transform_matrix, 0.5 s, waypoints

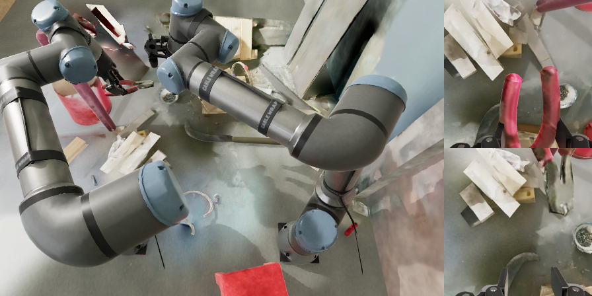R 436 160 328, 0 24 -97, 97 25 6, 47. L 417 332 339, 20 -19 -96, 92 39 11, 53. Camera -178 -17 1019, 48 0 -87, 4 -100 2
right matrix: -0.262 0.965 -0.004 0.436 0.937 0.255 0.240 0.160 0.232 0.059 -0.971 0.328; gripper: 0.047
left matrix: -0.349 0.916 0.200 0.417 0.902 0.386 -0.192 0.332 -0.253 0.113 -0.961 0.339; gripper: 0.053

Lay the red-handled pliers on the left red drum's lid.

right matrix: -0.043 0.999 0.028 0.497 0.982 0.037 0.186 -0.005 0.184 0.036 -0.982 0.246; gripper: 0.048
left matrix: -0.400 0.809 0.431 0.544 0.858 0.496 -0.135 0.419 -0.323 0.316 -0.892 0.454; gripper: 0.013
